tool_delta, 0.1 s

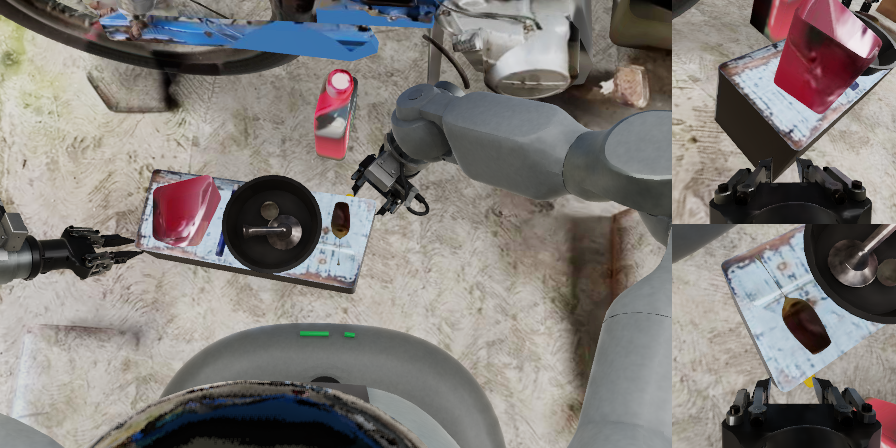R 53 1155 310, -24 96 -12, -75 -10 65, 47. L -349 1172 235, 68 70 22, 55 -28 -79, 26. Camera 1264, 0 97 23, 100 0 0

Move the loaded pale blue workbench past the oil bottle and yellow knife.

R501500502501499500499 L502504503504500496499
